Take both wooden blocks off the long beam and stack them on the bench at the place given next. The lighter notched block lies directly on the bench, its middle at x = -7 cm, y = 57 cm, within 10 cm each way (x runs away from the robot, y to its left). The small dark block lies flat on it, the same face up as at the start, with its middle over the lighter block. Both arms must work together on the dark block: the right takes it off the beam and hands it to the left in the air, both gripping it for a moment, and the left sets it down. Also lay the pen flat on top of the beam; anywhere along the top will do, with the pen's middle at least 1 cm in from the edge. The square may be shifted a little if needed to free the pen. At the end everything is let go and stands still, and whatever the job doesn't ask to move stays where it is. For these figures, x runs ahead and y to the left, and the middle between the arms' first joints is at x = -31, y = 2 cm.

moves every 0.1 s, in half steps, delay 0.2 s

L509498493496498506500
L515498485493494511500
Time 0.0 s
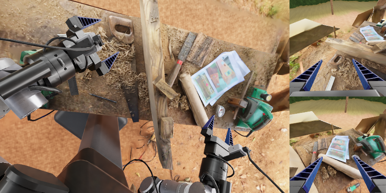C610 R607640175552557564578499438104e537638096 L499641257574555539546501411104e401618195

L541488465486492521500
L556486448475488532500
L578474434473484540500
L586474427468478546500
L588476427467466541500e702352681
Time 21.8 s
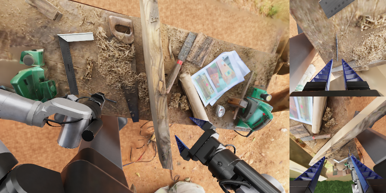C610 R561635176478596517440500420087e593560099 L486692188519598492538500592031e409614217

L496550498500500502495
L496530498
L500512500500500500477e497506488
L500504500500500500477e495504490
L498502502500498500490
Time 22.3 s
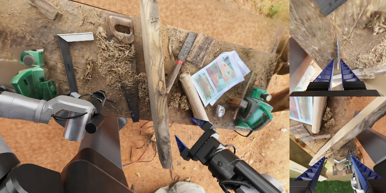C610 R561635176478596517440500420087e593560099 L487701187519598492539500592011e410617214

L498502502500500500495
L498502502500500500495
L498502502500500500495
hold
hold
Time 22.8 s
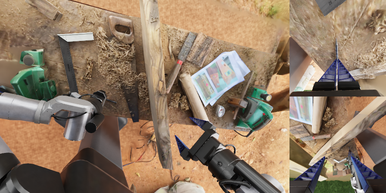C610 R561635176478596517440500420087e593560099 L487701187520598492538500592006e410617213

L500490504
L502478504
L517446509500504500495
L529422514500510498495
L556408531500526496495
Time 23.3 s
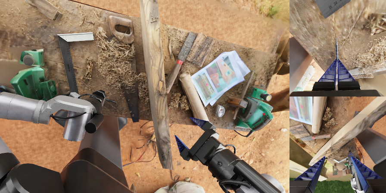C610 R561635176478596517440500420087e593560099 L486697188517598491539501592006e412616217

L569404540500540498495e575490566
L584402557504546494495e589486569
L582404553502548494495
L583410559502548496495
L587414561502548496495
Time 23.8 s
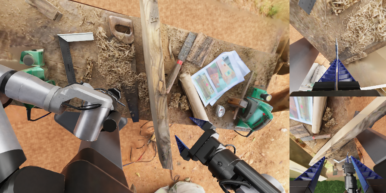C610 R561635176478596517440500420087e593560099 L501674197514598484569502573006e429612231

L597428564502546496495
L601440566502546498495
L603464569502542500495e610444523
L605482571500540500495e609442511
L593496566502532500495
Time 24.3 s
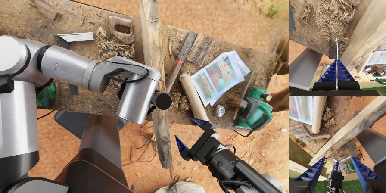C610 R561635176478596517440500420087e593560099 L525657213507598480594500535006e456602240

L580500555500526500495
L551504536500518502495
L532502523500508502495
L515500509e516478501
L506498502e504482504
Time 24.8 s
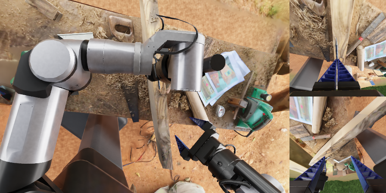C610 R561635176478596517440500420087e593560099 L542657225503598479599500514006e475594240

hold
hold
hold
L502510500
L504520500
L504534498
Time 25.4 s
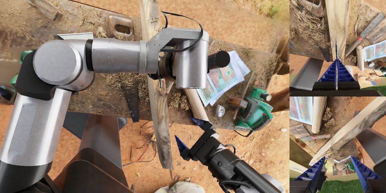C610 R561635176478596517440500420087e593560099 L543658225503598479599500514006e477592239

L504544500
L502536498
L498522498e498498502
L500508498500500500521e498492504
L500502504502500500521
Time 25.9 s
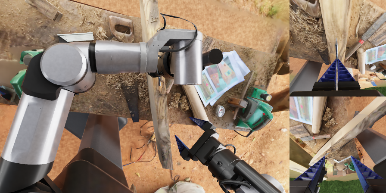C610 R561635176478596517440500420087e593560099 L544666225503598478599500514006e478595238

L500500502500500498515
hold
hold
L502500496
hold
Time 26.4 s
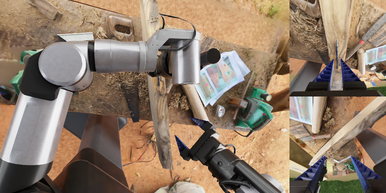C610 R561635176478596517440500420087e593560099 L544666226503598479599500514025e477594239

hold
hold
L500488500
L500476500
L500448498502500500515
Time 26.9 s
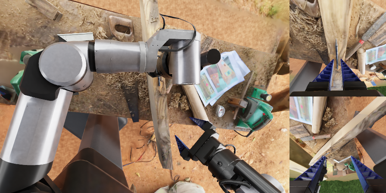C610 R561635176478596517440500420087e593560099 L544665225503598479599500514025e477593239

L503426492502500500515
L505414482502502500539
L506416478500500500532
L505440482500500498529e505456508
L503464492502500498513e501460508
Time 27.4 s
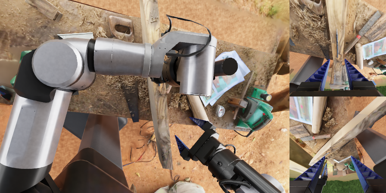C610 R561635176478596517440500420087e593560099 L544648221502598479599501514067e478587240

L498486500502500502506
L500496500
hold
hold
hold
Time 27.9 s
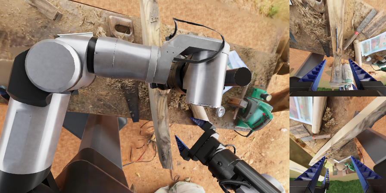C610 R561635176478596517440500420087e593560099 L545643220503598479599500514079e479582241

hold
hold
hold
hold
hold
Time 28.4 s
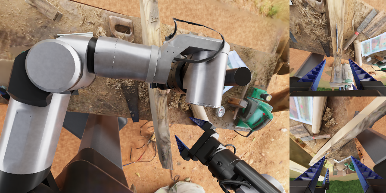C610 R561635176478596517440500420087e593560099 L545643220503598479599500514079e479582241

hold
hold
hold
hold
hold
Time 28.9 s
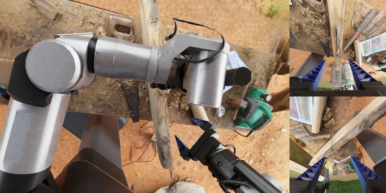C610 R561635176478596517440500420087e593560099 L545643220503598479599500514079e479582241

done
